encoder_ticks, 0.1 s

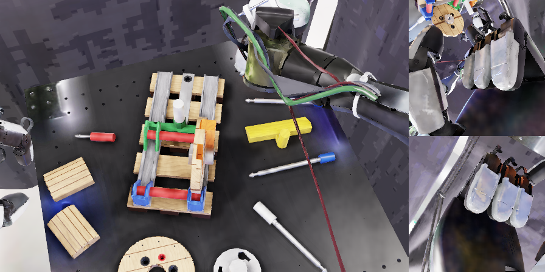R joints -18 -101 114 115 53 -149, 639 -150 51, 32 40 -86, -78 62 0, 29, tips 32 97 71, 33 43 77, 25 75 6, 39 75 -6, 52 74 -22. L joints 35 -36 62 31 -32 16, 455 211 181, 0 -64 -77, 91 -32 27, 32, tips 23 -96 69, 22 -39 72, 23 -72 9, 39 -70 -3, 56 -67 -12. Camera 171 74 698, 47 -14 -87, -29 -96 0
1848,899,3346,3361,2650,358,29,32,97,71,33,43,77,25,75,6,39,75,-6,52,74,-22,2447,1639,2752,2403,1686,2231,32,23,-96,69,22,-39,72,23,-72,9,39,-70,-3,56,-67,-12

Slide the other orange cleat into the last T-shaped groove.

1841,871,3386,3364,2645,353,35,33,96,71,33,44,77,25,75,6,39,75,-6,52,74,-22,2447,1639,2752,2403,1686,2231,37,23,-96,69,22,-39,72,23,-72,9,39,-70,-3,56,-67,-12
